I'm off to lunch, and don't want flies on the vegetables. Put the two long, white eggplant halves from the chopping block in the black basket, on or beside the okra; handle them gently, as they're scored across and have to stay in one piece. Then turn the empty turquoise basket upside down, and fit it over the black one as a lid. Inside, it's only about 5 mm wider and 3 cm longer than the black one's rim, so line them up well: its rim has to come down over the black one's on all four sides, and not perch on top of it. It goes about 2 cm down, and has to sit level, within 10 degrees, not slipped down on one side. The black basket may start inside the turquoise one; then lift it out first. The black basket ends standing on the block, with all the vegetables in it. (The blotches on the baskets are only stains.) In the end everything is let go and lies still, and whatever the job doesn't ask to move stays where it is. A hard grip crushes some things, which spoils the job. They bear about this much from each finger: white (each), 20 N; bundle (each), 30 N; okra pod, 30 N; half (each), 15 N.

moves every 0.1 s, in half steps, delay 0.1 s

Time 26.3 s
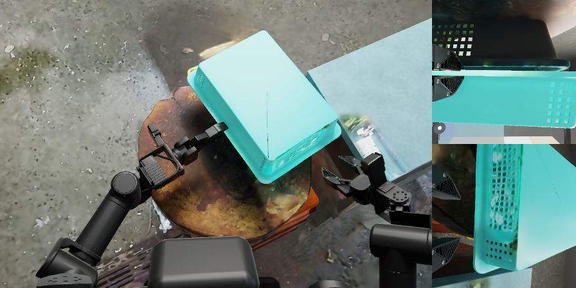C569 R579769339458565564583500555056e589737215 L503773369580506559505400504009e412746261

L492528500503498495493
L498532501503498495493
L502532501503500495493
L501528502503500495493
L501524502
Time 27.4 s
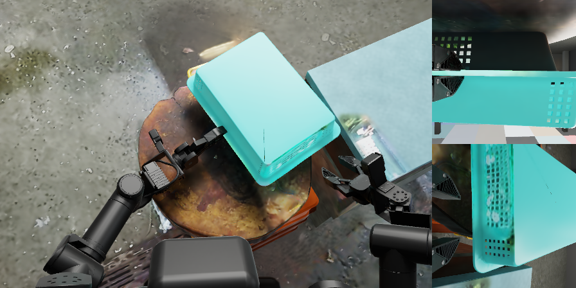C569 R579769339458565564583500555056e589737215 L503781369580498560498400499010e416746263

L495506495500500500518
L490510493499500502507
L482510486
L475504486
L463504479
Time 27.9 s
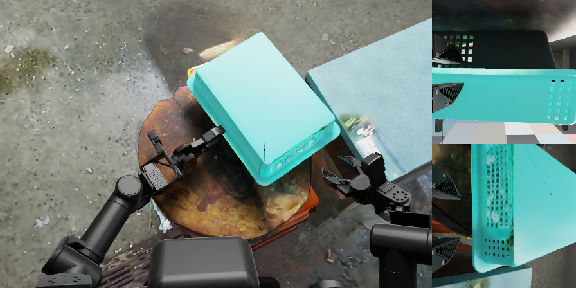C569 R579769339458565564583500555056e589737215 L501780368580497560498400499030e414746262

L455500473
L440494463
L431486453
L442486462
L459490472
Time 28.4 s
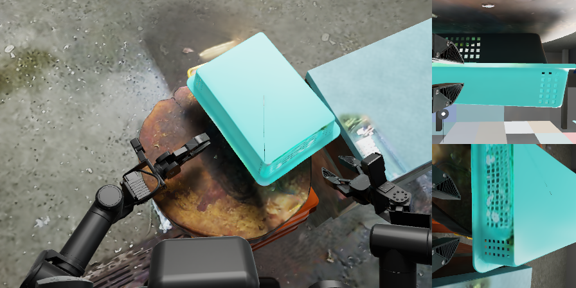C569 R579769339458565564583500555056e589737215 L487777359580498560498400499030e403745253

L480494487
L490504494
L498504499
L498504499
L496504499
L496504499
L496504499
L498504501
hold
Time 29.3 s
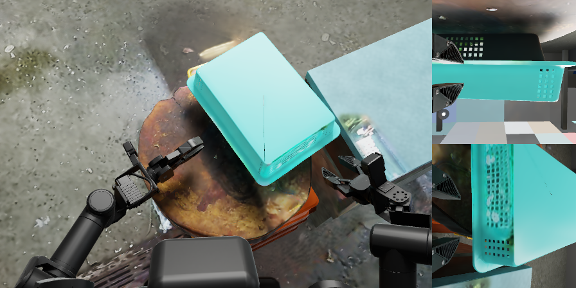C569 R579769339458565564583500555056e589737215 L485776357580498560498400499030e400744250

hold
hold
hold
hold
hold
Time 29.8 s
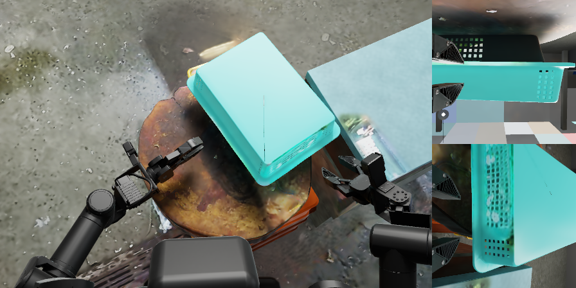C569 R579769339458565564583500555056e589737215 L485776357580498560498400500030e400744250

hold
hold
hold
hold
hold
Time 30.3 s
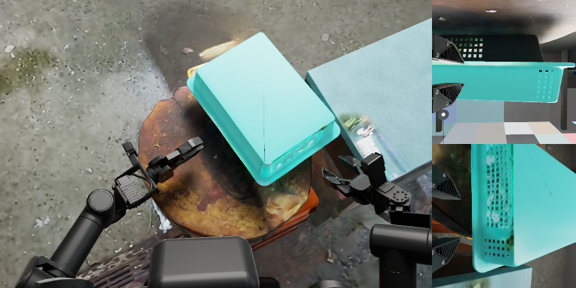C569 R579769339458565564583500555056e589737215 L485776357580498560498400500030e400744250

hold
hold
hold
hold
hold
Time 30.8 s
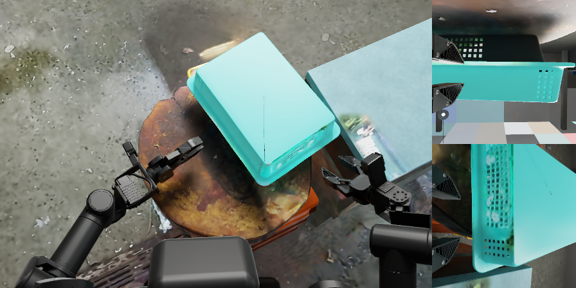C569 R579769339458565564583500555056e589737215 L485776357580498560498400500030e400744250

done
